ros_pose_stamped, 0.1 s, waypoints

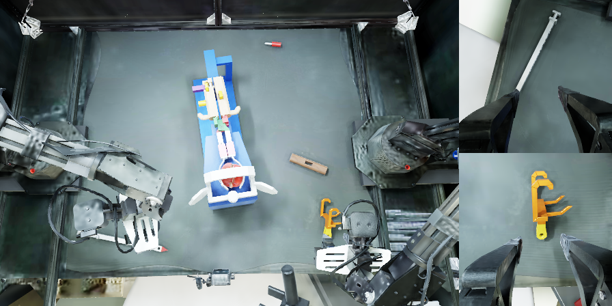R -223 -277 79, 46 -2 -89, -3 -100 1, 42. L -187 197 149, -24 51 -83, 95 30 -9, 44. Camera -198 -18 812, 25 -1 -97, -2 -100 1
right_pose: {position: {x: -0.2234, y: -0.2774, z: 0.0789}, orientation: {x: 0.971, y: -0.012, z: 0.237, w: 0.008}}
right_gripper: {position: 0.0424}
left_pose: {position: {x: -0.1870, y: 0.1968, z: 0.1490}, orientation: {x: -0.578, y: -0.762, z: -0.136, w: 0.260}}
left_gripper: {position: 0.0441}

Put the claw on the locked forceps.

right_pose: {position: {x: -0.2221, y: -0.2778, z: 0.0695}, orientation: {x: 0.971, y: -0.009, z: 0.240, w: 0.012}}
right_gripper: {position: 0.0439}
left_pose: {position: {x: -0.2243, y: 0.2609, z: 0.0838}, orientation: {x: -0.720, y: -0.650, z: -0.161, w: 0.180}}
left_gripper: {position: 0.0436}
